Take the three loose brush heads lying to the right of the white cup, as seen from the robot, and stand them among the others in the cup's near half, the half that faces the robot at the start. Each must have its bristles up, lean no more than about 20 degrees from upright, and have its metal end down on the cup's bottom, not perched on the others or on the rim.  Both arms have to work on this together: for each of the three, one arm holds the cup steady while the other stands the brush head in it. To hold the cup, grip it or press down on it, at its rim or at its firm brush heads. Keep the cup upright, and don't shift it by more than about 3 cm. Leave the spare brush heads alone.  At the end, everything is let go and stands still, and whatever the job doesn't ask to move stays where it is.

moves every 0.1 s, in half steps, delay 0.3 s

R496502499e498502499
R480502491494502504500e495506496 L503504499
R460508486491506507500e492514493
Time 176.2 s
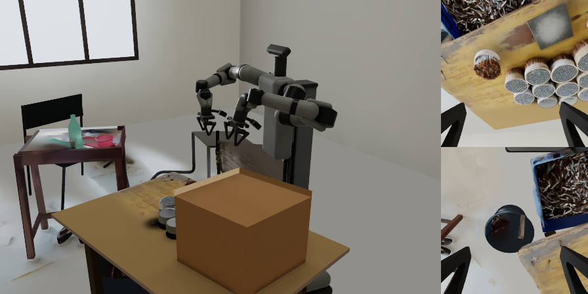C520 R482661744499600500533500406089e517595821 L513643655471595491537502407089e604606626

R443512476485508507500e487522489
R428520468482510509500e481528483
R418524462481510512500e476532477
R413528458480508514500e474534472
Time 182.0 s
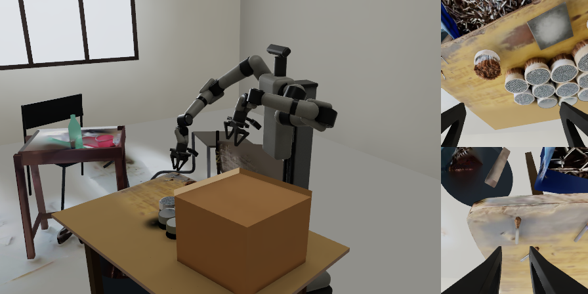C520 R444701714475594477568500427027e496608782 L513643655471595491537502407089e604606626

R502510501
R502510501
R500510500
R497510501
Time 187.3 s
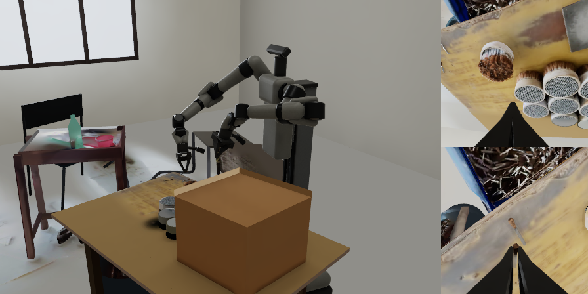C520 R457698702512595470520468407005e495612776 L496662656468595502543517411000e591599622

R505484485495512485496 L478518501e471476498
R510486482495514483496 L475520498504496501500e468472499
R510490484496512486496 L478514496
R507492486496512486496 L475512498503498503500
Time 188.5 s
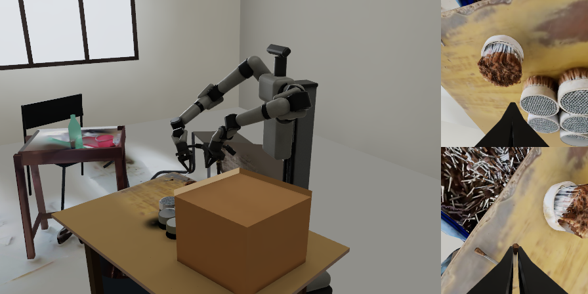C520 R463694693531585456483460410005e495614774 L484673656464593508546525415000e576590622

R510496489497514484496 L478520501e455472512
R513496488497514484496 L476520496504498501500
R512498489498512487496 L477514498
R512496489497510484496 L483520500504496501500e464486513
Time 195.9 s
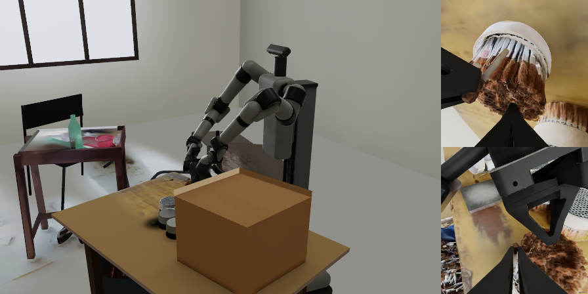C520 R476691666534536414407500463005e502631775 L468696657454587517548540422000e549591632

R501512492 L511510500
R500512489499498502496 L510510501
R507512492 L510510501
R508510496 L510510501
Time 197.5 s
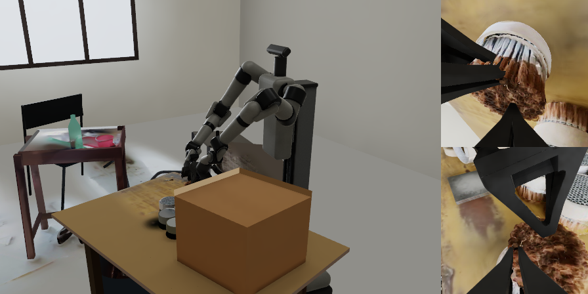C520 R474698663533538414407499464005e503634768 L468696657454587517548540422000e549591632

R505500498498496499514 L510510501
R505498498498496499512 L510510501
R505498498 L510510501
R508496496 L510510501
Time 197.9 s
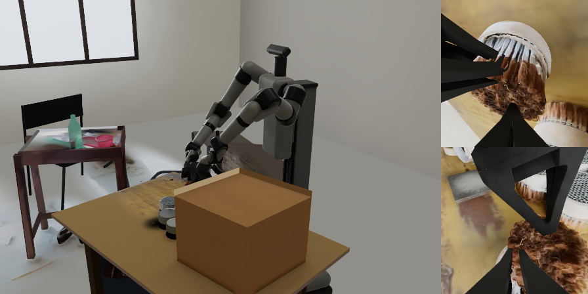C520 R474699663534538414407499463011e503635767 L468696657454587517548540422000e549591632

R507498498 L510510501
R505498498 L510512501
R505498498 L510510501
R505498498 L510510501
R507498498 L510510501
R507498498 L510510501
R507498498 L510510501
R507498498 L510510501
R507496498 L510510501
R505498498 L510510501
L510510501
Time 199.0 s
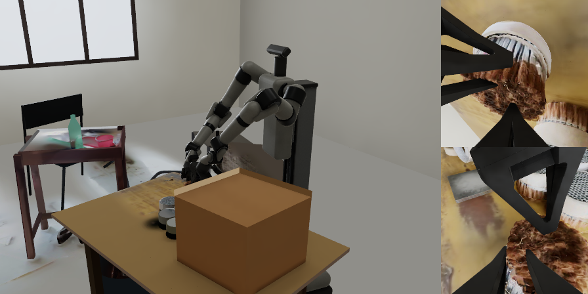C520 R474699663534537414407500463017e503635767 L468696657454587517548540422000e549591632

L510510501
R503496499 L510510501
R501496498 L510510501
L510510501
R499496502 L510510501
R501494504 L510510501
R495492513501496504500 L510510501
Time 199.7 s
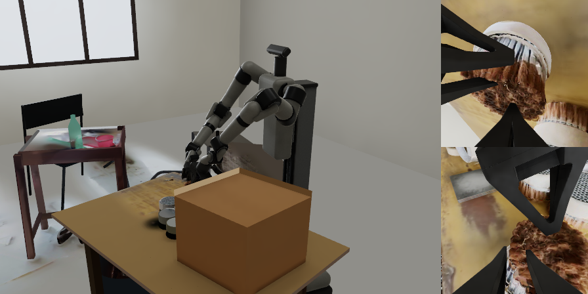C520 R475699663535537414407500462017e504635767 L468696657454587517548540422000e549591632

R492490523503494510500 L510510501
R490488528505484521500 L510510501
R488486528506476530500 L510510501
R491488525508472532511 L510510501
R490494528510474531511 L511510500
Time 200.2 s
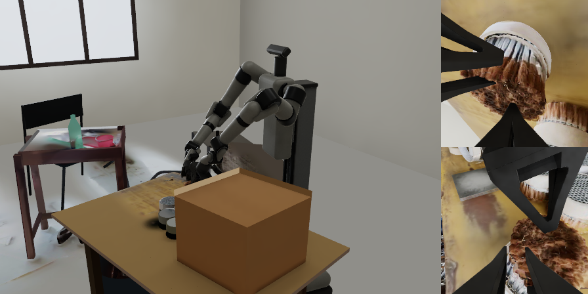C520 R474698665536539415409496460017e503634769 L468696657454587517548540422000e549591632

R489498532510474531506 L510510501
R486496533510474531500 L510510501
R487496531510472531500 L510510501
R487496531510472531500 L510510501
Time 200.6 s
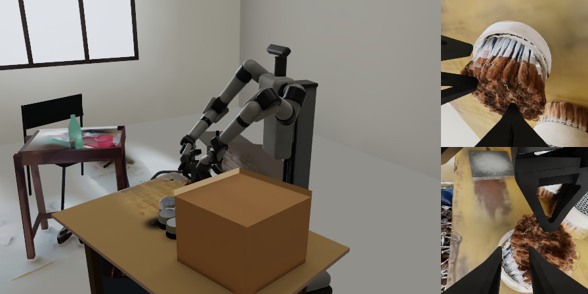C520 R472695669541550424420479444027e500629769 L468696657454587517548540422000e549591632

R487498531510474531500 L510510501
R489498530509474533500 L510510501
R489500532509474533500 L511510500
R487498529508474532500 L511510500
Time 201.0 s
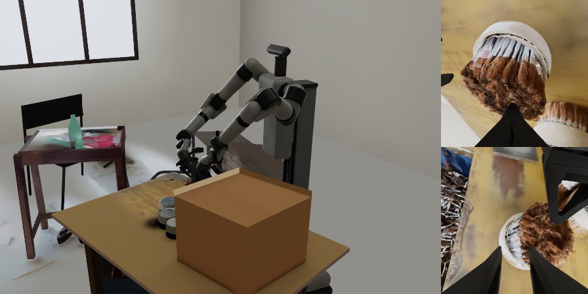C520 R470694675542563435438467429027e498624769 L468696657454587517548540422000e549591632

R485494524506474532500 L510510501
R484496526506474532500 L511510500
R486498527506474532500 L510510501
R487498525506474532500 L510510501
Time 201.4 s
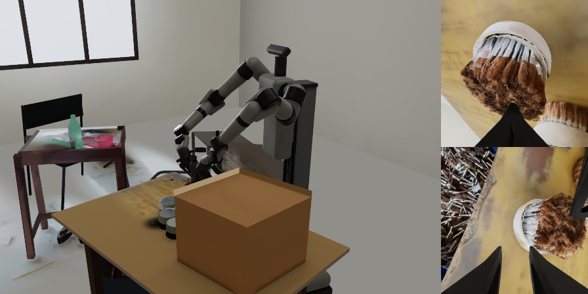C520 R468695681538576447460462417027e496619770 L468696657454587517548540422000e549591632

R487498525506474532500 L510510501
R487498525506474532500 L511510500
R488502528506474530500 L510510501
R488504528506474530500 L511510500
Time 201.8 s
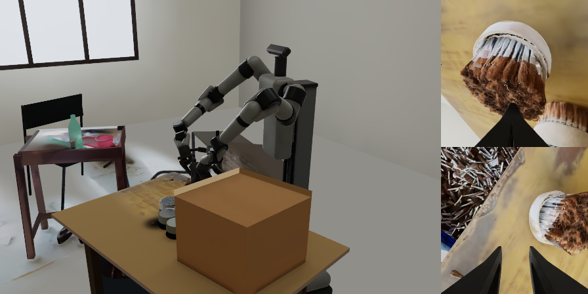C520 R466696686529586458485460409027e495615771 L468696657454587517548540422000e549591632

R487504525506474532500 L511510500
R489502524506474530500 L511510500
R493500514504484518500 L510510501
R491502514503488516500 L511510500
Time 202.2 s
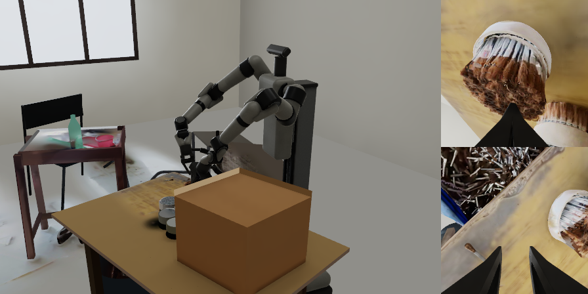C520 R464697692516593467510465407027e495611772 L468696657454587517548540422000e549591632

R490504516503484520500 L511510500
R490506516503484520500 L510510501
R487504512502486520500 L511510500
R486504510502488520500 L511510500
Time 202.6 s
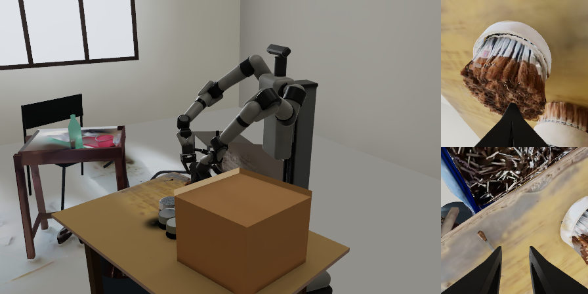C520 R463698695507596472528471408027e495609774 L468696657454587517548540422000e549591632

R488504509502490518500 L510510501
R487504506501492515500 L511510500
R488502504500488519500 L511510500
R488502504501486522500 L511510500
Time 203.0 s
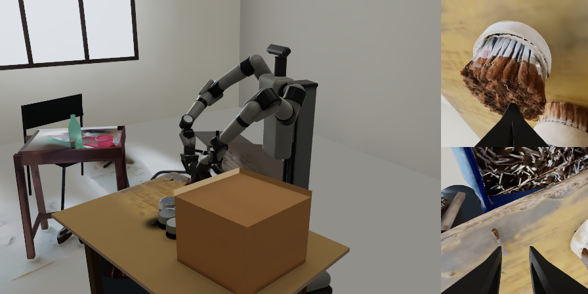C520 R462700698498597476541479412027e495608776 L468696657454587517548540422000e549591632

R490502503501486522500 L511510500
R487498500499492515500 L510510501
R490498499499492515500 L510510501
R489500500502488520500 L510510501
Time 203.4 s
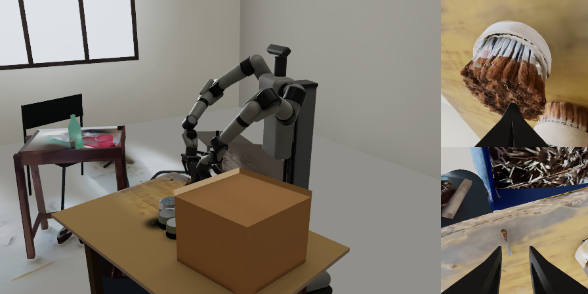C520 R461702700489597478552487416027e495608777 L468696657454587517548540422000e549591632

R494504500501484522500 L510510501
R492500499500492513500 L511510500
R492498499499496510500 L511510500
R490500499498494512500 L510510501
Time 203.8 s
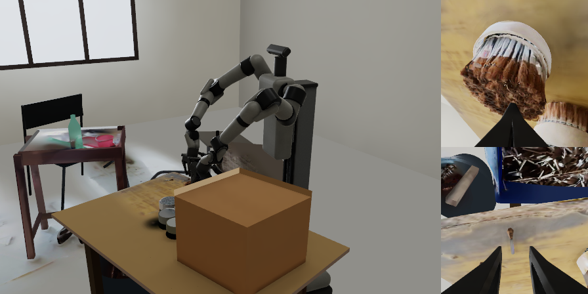C520 R461703700480596479561495421027e495607777 L468696657454587517548540422000e549591632

R494506500497496508500 L510510501
R496506499 L511510500
R495506496 L511510500
R495504496 L511510500
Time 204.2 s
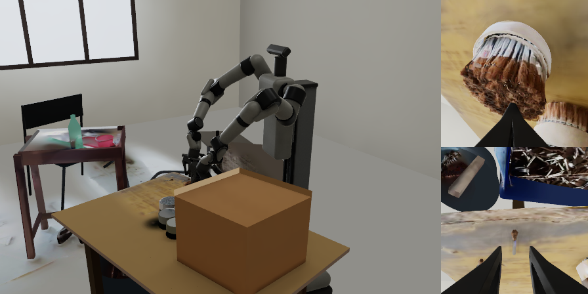C520 R460704701475595479565501424027e496607778 L468696657454587517548540422000e549591632

R495504496 L510510501
R496500494 L510510501
R496500494 L510510501
R498500493 L510510501
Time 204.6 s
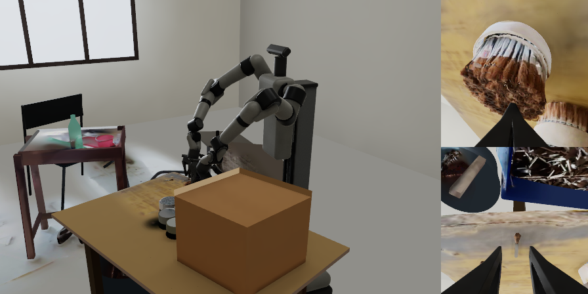C520 R460704701475594479566501425027e496607778 L468696657454587517548540422000e549591632

R498500493 L510510501
R496498492 L510510501
R496498492 L511510500
R496498492 L510510501
R498500493 L510510501
R498500493 L511510500
R499500496 L511510500
R499500496 L510510501
R499500496 L511510500
L511510500
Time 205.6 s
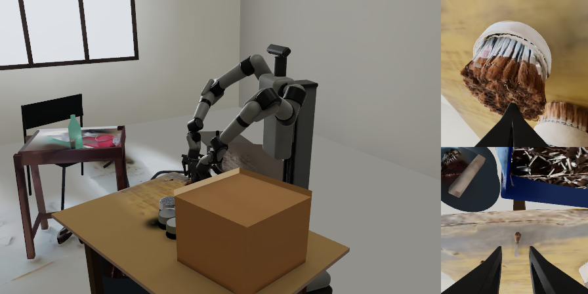C520 R459704701474594479565501424027e496607778 L468696657454587517548540422000e549591632

L510510501
L511510500
R500504500500500500494 L511510500
R500506500500500500494 L510510501
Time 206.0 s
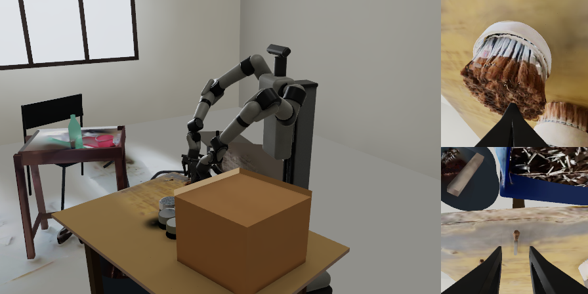C520 R459704701474594478565500424027e496607778 L468696657454587517548540422000e549591632

R502510501 L510510501
R502512501 L511510500
R502514501 L511510500
R503514499 L510510501
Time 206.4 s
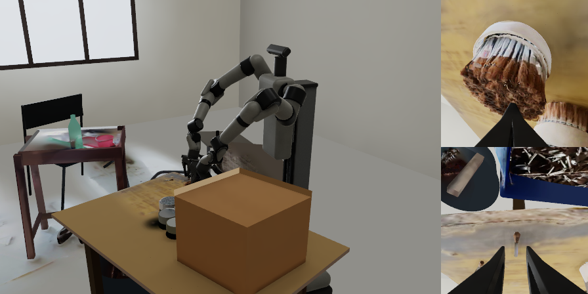C520 R459705701474594478565500424021e496608777 L468696657454587517548540422000e549591632

R503512499 L510510501
R501510498 L511510500
R500506500500500500479 L511510500
R500502500500500500479 L510510501
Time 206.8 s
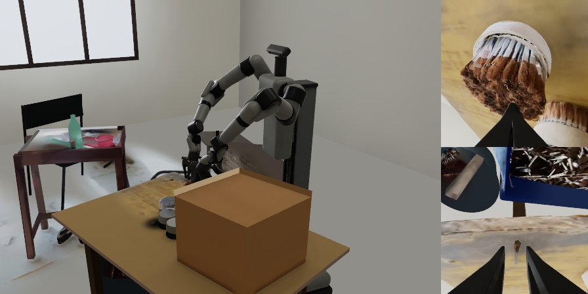C520 R459707701474594478565500424021e496609777 L468696657454587517548540422000e549591632

R502502501500500500491 L511510500
L511510500
L510510501
L510510501
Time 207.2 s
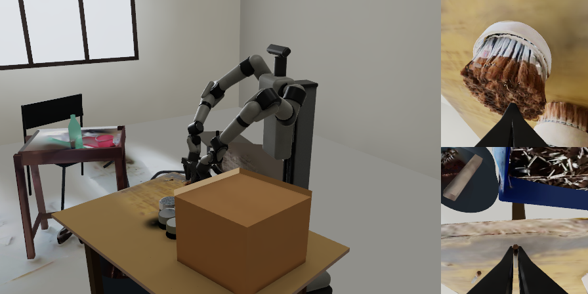C520 R459708700474594477565500424005e496610776 L468696657454587517548540422000e549591632

R502496501501504496496 L511510500
R503492499498508493496 L510510501
R504482495497516484496 L510510501
R506474494497520478496 L511510500
R502472494498516480496 L511510500
R503476497498516480496 L511510500
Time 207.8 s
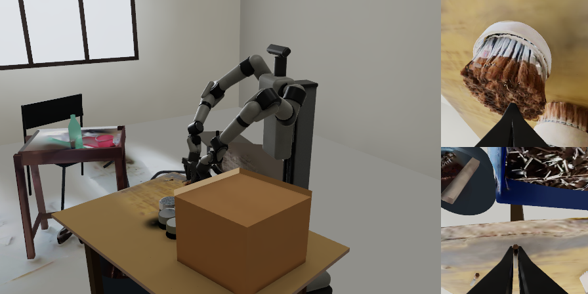C520 R461708700477595477563496422005e496610776 L468696657454587517548540422000e549591632

R506474496500518477496 L510510501
R505472493499516478496 L511510500
R508476490498514480496 L510510501
R512474483495516477496 L510510501
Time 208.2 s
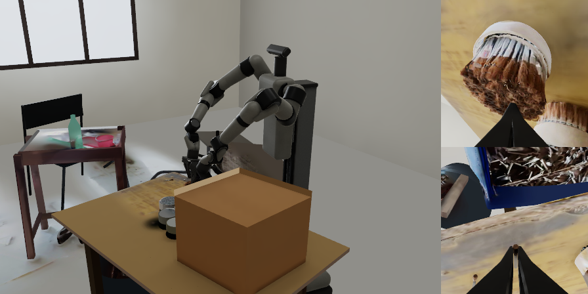C520 R462704698488596476550485415005e495609776 L468696657454587517548540422000e549591632

R510474484497514480496 L511510500
R512476485497514478496 L511510500
R515478482497516473496 L510510501
R510480482497514480496 L511510500
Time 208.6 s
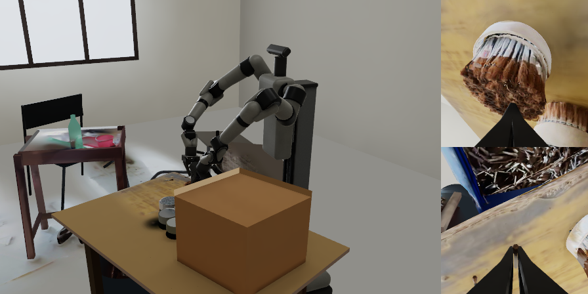C520 R463700695498596473536476410005e495609776 L468696657454587517548540422000e549591632

R514486486495514477496 L511510500
R516486484493520472496 L511510500
R512484483492524468496 L510510501
R514484484494524468496 L511510500
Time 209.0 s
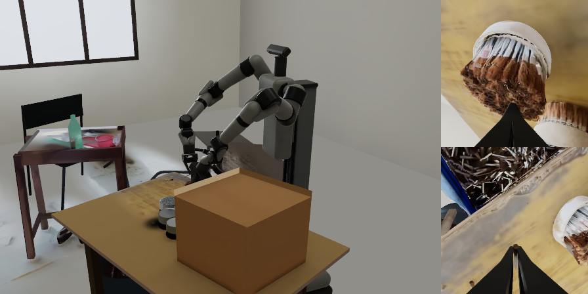C520 R465697692509595470520469407005e495609774 L468696657454587517548540422000e549591632

R510486482494524468496 L511510500
R509486480492526469496 L510510501
R505486480492528469496 L511510500
R509488482494526470496 L511510500
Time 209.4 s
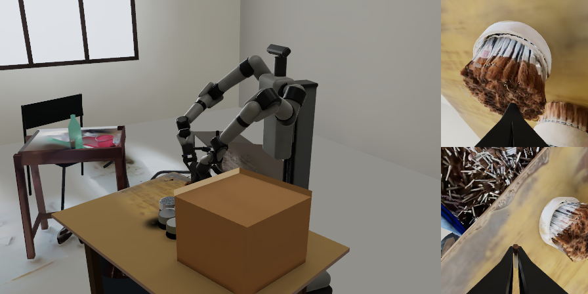C520 R468695689523590463497462407005e495612774 L468696657454587517548540422000e549591632

R506490483494526470496 L511510500
R506490483492526468496 L510510501
R505492485494526470496 L510510501
R505492485495524473496 L511510500
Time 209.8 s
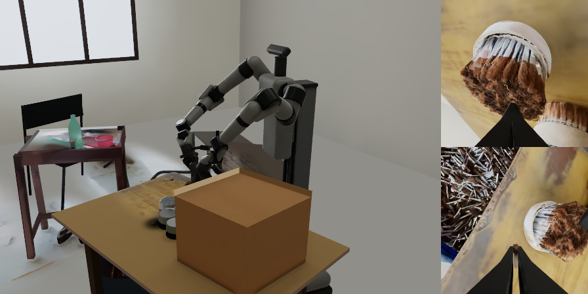C520 R471693684533582453473460412005e496615774 L468696657454587517548540422000e549591632

R504490489494516481496 L511510500
R503490491496514482496 L511510500
R500492489496516482496 L510510501
R502490488494516481496 L510510501
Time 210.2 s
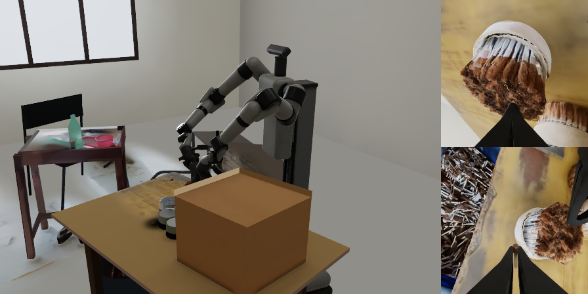C520 R472692681539572443451464421005e497618775 L468696657454587517548540422000e549591632

R501492492496510488496 L511510500
R500490494495514483496 L511510500
R497488490493520476496 L510510501
R498492493494518481496 L511510500
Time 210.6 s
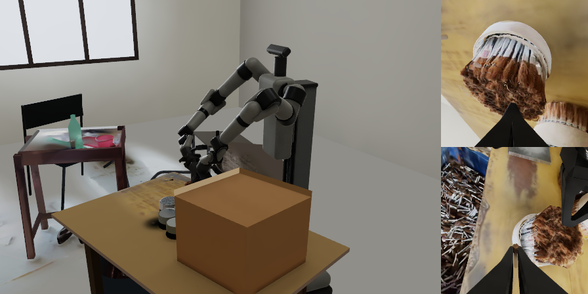C520 R474692679541566438440469427005e498621775 L468696657454587517548540422000e549591632

R498494495494518481496 L511510500
R497490490491520478496 L511510500
R496492492492518480496 L510510501
R496492492492520480496 L510510501
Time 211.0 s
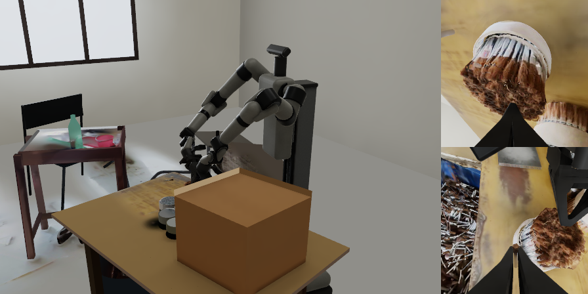C520 R475692677543559432428476435005e499623777 L468696657454587517548540422000e549591632

R495490490493522478496 L510510501
R494492494494518481496 L511510500
R494492494492518480496 L511510500
R493490491491522478496 L510510501
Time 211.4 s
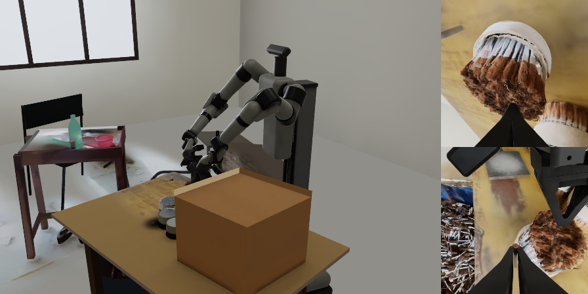C520 R476692675541550424418485445005e500626778 L468696657454587517548540422000e549591632

R494492494494520481496 L510510501
R495496496496514488496 L511510500
R493494495495512490496 L510510501
R493494495496508494496 L511510500
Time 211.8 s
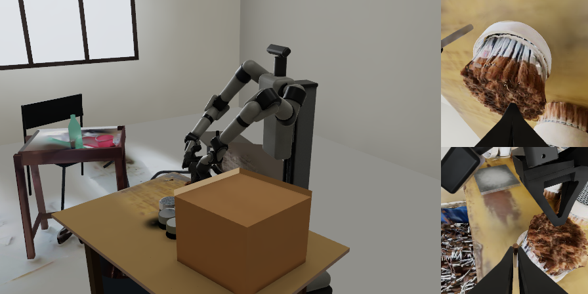C520 R476692674538541417410496456005e502629779 L468696657454587517548540422000e549591632

R492492497 L511510500
R488488498 L510510501
R488488498 L510510501
R489488500 L510510501
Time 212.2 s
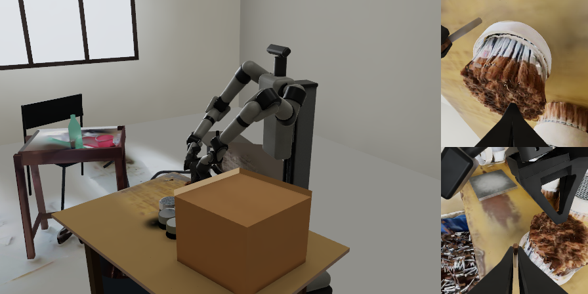C520 R477693673536538415408501461005e503630780 L468696657454587517548540422000e549591632

R489488500 L511510500
R487490500 L511510500
R487490500 L511510500
R488490498 L510510501
R490488499 L511510500
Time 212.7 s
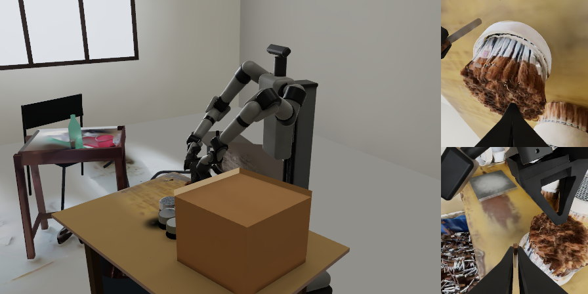C520 R477692673536538415408500461005e503630780 L468696657454587517548540422000e549591632

R490490499 L510510501
R487490500 L510510501
R487490500 L511510500
R487488489 L511510500
R484488479 L510510501
R485486478 L511510500
R486488478 L511510500
R486492480 L510510501
R485494482 L510510501
R489496483 L511510500
